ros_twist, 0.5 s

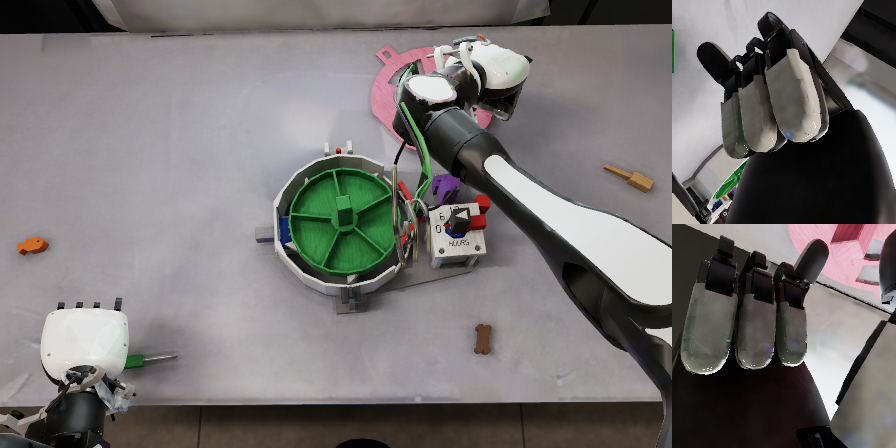R 593 -152 69, 23 25 -94, -65 76 5, 35, tips 32 101 74, 37 42 79, 25 72 2, 41 69 -11, 56 66 -23. L 230 327 51, 2 -18 -98, 98 18 -1, 37, tips 28 -105 74, 31 -45 82, 11 -76 7, 25 -76 -5, 41 -76 -18. Camera 149 -4 856, 33 4 -94, 1 -100 -3

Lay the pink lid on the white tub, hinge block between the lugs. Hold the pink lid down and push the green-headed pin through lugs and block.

right_twist: {linear: {x: 0.000, y: 0.000, z: 0.000}, angular: {x: 0.00, y: 0.00, z: 0.00}}
right_gripper: {position: 0.042}
right_thumb: {thumb_x: 0.000, thumb_y: 0.000, thumb_z: 0.000}
right_index: {index_x: 0.000, index_y: 0.000, index_z: 0.000}
right_middle: {middle_x: 0.000, middle_y: 0.000, middle_z: 0.000}
right_ring: {ring_x: 0.000, ring_y: 0.000, ring_z: 0.000}
right_little: {little_x: 0.000, little_y: 0.000, little_z: 0.000}
left_twist: {linear: {x: -0.019, y: 0.018, z: -0.005}, angular: {x: 0.01, y: -0.01, z: 0.03}}
left_gripper: {position: 0.034}
left_thumb: {thumb_x: 0.000, thumb_y: 0.000, thumb_z: 0.000}
left_index: {index_x: 0.000, index_y: 0.000, index_z: 0.000}
left_middle: {middle_x: 0.000, middle_y: 0.000, middle_z: 0.000}
left_ring: {ring_x: 0.000, ring_y: 0.000, ring_z: 0.000}
left_little: {little_x: 0.000, little_y: 0.000, little_z: 0.000}
